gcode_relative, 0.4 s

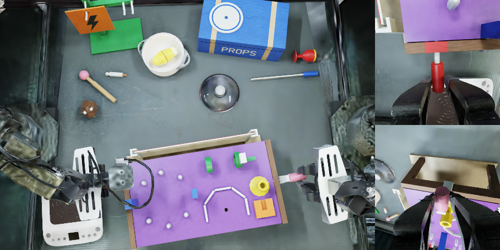R -120 -232 173, 23 24 -94, -95 -14 -27, 19. L -121 217 115, 4 -23 -97, -99 -13 -1, 16. Camera -163 12 949, 21 1 -98, -2 -100 -1

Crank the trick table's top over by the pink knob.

T1 G91 G1 X0.0 Y0.0 Z0.0 A0.0 B0.0 C0.0 S7.3
T2 G91 G1 X1.7 Y-9.8 Z-0.1 A0.0 B0.0 C0.0 S0.0
